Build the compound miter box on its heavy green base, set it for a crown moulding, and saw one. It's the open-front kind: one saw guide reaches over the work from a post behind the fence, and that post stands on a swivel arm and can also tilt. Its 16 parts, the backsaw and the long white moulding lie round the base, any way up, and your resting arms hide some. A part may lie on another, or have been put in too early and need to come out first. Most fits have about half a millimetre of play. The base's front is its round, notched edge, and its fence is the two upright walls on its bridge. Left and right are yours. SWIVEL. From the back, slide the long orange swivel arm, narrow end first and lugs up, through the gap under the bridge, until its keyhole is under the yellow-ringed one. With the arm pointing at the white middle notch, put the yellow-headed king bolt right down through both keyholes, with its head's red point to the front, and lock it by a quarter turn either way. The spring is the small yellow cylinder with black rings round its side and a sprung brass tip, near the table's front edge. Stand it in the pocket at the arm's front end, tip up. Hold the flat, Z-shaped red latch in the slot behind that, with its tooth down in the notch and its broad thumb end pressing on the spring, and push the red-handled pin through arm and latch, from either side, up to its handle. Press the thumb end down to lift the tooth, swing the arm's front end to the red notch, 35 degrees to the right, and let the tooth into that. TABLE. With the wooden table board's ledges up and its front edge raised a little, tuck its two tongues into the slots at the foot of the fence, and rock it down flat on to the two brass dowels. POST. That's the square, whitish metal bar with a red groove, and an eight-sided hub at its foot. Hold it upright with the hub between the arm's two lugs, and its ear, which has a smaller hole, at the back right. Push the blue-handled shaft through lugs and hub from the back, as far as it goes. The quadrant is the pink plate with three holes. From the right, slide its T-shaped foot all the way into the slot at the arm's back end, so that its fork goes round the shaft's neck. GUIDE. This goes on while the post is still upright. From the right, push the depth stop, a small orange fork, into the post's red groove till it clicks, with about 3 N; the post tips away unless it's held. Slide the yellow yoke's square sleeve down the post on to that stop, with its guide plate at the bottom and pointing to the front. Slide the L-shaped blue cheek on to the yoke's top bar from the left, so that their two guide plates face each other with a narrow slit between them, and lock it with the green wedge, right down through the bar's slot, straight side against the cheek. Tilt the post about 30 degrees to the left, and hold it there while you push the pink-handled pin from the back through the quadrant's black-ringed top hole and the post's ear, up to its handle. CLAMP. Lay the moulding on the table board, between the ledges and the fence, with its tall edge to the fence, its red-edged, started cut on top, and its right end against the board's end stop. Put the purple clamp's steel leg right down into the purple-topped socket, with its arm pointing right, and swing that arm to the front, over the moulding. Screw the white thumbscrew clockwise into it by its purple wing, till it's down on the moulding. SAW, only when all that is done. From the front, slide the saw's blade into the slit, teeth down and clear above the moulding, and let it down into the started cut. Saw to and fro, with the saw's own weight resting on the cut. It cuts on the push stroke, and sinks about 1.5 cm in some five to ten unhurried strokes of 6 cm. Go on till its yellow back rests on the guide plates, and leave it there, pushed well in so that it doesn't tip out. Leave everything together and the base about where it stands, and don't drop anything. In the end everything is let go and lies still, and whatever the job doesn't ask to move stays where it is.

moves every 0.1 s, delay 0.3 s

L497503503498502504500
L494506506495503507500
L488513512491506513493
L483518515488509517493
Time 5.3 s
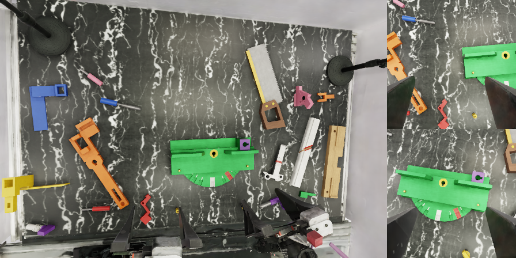C601 R561624198477551583597510520091 L500615202507552585600497494092

L479520516485512519495
L478520515484515519500
L477520514483517518500
L477522514482519517500
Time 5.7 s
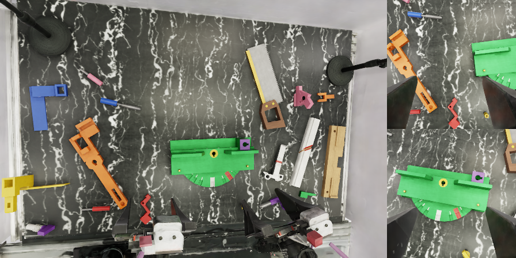C601 R561624198477552583597510520091 L496622207502561579599510490085

L474523513481521514500
L473524513480522512500
L471524512480523509500
L471524511481524507500
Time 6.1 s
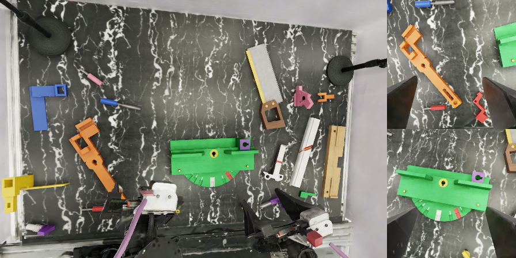C601 R561624198477552583597510520091 L488631213499574567594523476085

L481516507486521504500
L480516506487521501500
L479516506488522498500
L481515507489520497500
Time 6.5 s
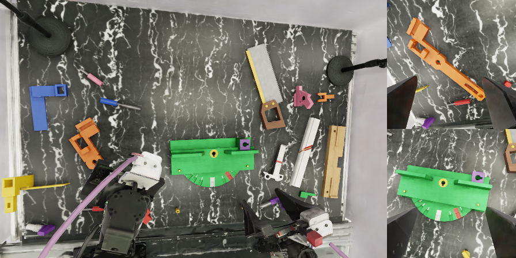C601 R561624198477552583597510520091 L476640217501586552587525458085

L475519506489519495500
L477520505490521493500
L478518505492521492500
L475519505494520489500
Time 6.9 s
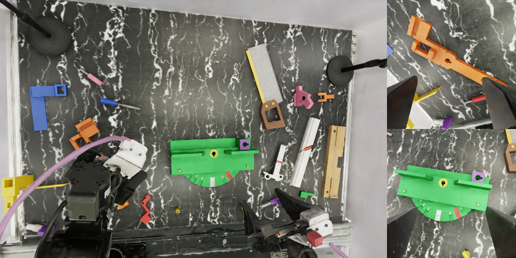C601 R561624198477552583597510520091 L468646219507591541581518444085

L475519504496521487500
L478518504498521485500
L476519504501520484500
L478519504504519482500
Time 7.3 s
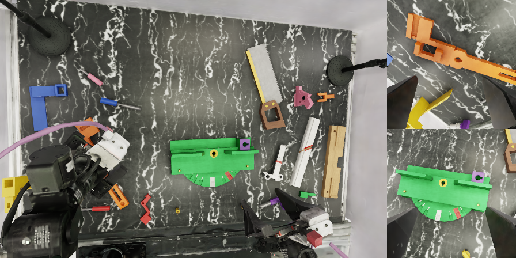C601 R561624198477552583597510520091 L458654221519593531573508432085

L481517504506518482500
L484514504508515483500
L491511504509514484500
L496507504509512486500
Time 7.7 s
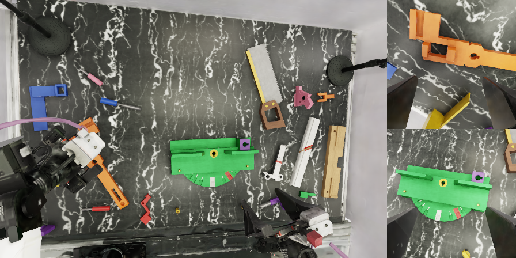C601 R561624198477552583597510520091 L447662223534590528565499424085

L498505504509510487500
L501502503507507489500
L503501504506506490500
L505501504506504491500
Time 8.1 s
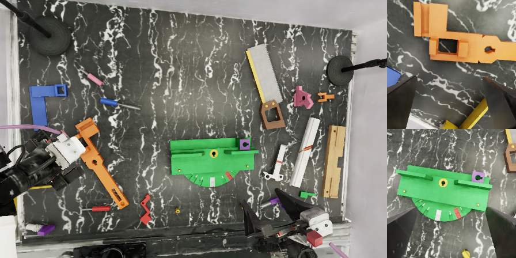C601 R561624198477552583597510520091 L441667223545584529558498418085

L506502504505504492500
L505504504505503492500
L506506503504502492500
L506507502503502492500
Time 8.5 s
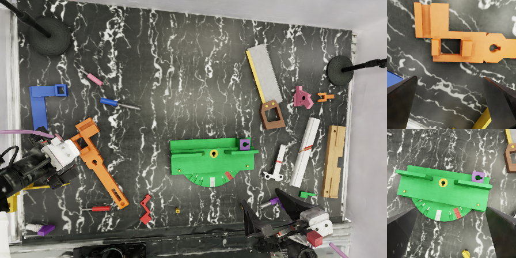C601 R561624198477552583597510520091 L440668224549581531554499416085

L507505500502501492500
L508504498501501493500
L509503497501501493500
L509502496500501493500
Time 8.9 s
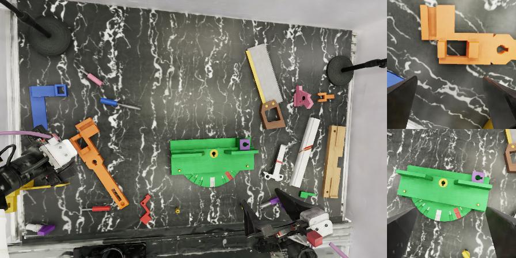C601 R561624198477552583597510520091 L439669226551579533553501415085

L510502495500501493500
L509502495499501493500
L509502494499500494500
L507501495499500495500
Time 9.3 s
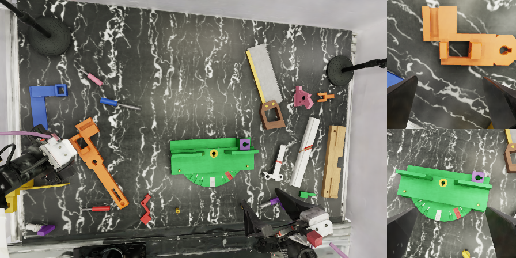C601 R561624198477552583597510520091 L439669226552578534553502415085

L505500495498500497500
L503499497
L501499498
hold
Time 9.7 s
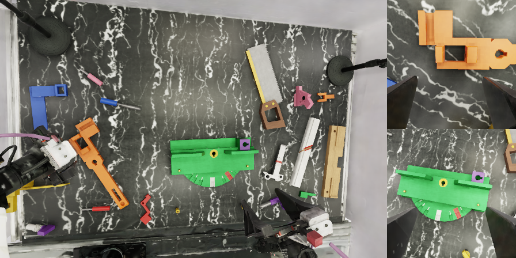C601 R561624198477552583597510520091 L441670225556576534553499415085

hold
hold
L499499502
L499499502
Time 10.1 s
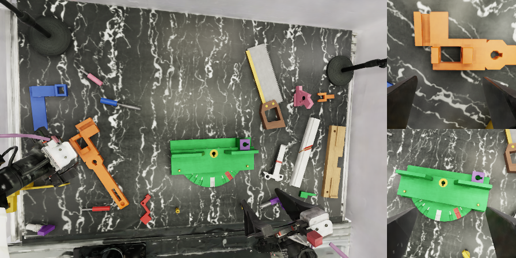C601 R561624198477552583597510520091 L442670224556576533553498415085

L499499502
L499499502
L499499502
L498499502
L505504504
L510509505500500500500
L511510506
L512514505
L511516504
L507514502
L506514502
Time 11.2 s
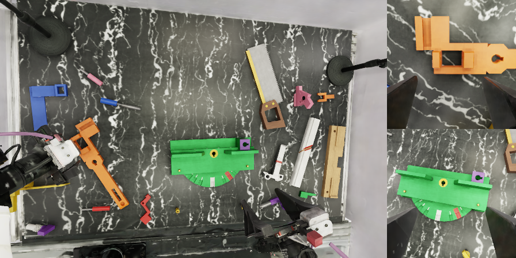C601 R561624198477552583597510520091 L444671226556576533552499415085

L506512502
L507513502
L508514502
L508515502
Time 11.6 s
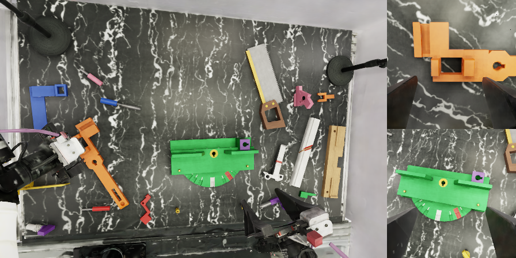C601 R561624198477552583597510520091 L445673227556576534553499415085

L507515502
L506512501
L504510500
L503508499
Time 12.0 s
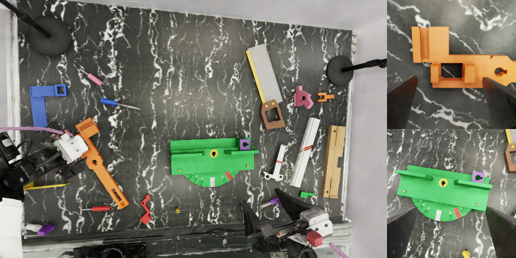C601 R561624198477552583597510520091 L447675228556575533552498415085

L503507498
L503507498
L503507498
L503506498
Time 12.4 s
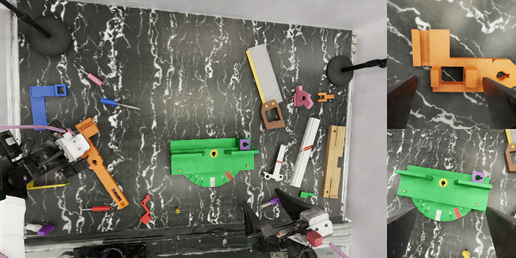C601 R561624198477552583597510520091 L447676228556575534553499415085

L501504499
L500502500
hold
L499501500500500500460
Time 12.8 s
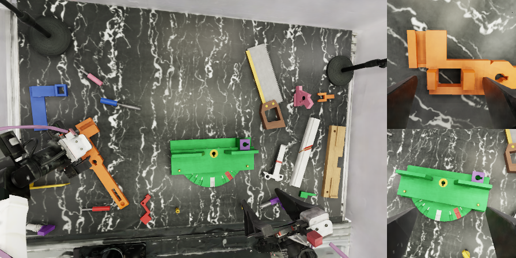C601 R561624198477552583597510520091 L448677228557575533553498415085

L499501499499500500460
L499501499499500500460
L499501499500500500460
L499501499500500500460
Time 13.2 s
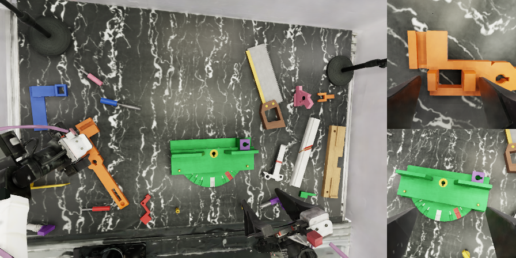C601 R561624198477552583597510520091 L448677228557575534553498415060

L499501499500500500460
hold
hold
hold
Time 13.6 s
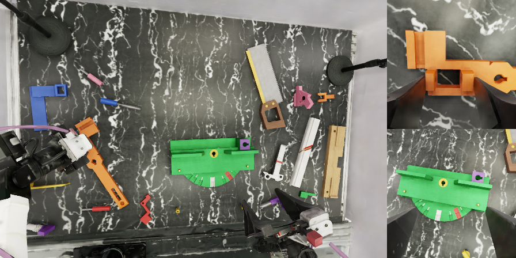C601 R561624198477552583597510520091 L448677228557575534553498415060

hold
L500490501
L500480503
L500463505
L499446508
L502429514500500501490
L507419515
L518420520498498501490
L527426524496496500490
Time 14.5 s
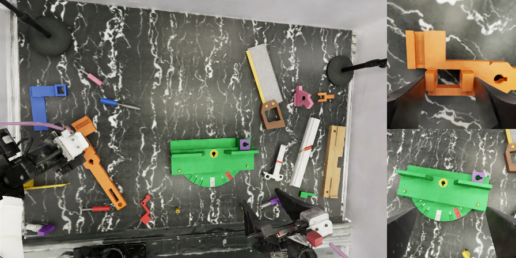C601 R561624198477552583597510520091 L446668231555576534553499415060

L533449526495494499490
L534468527494493499490
L531481526495491499490
L521484519497492500490
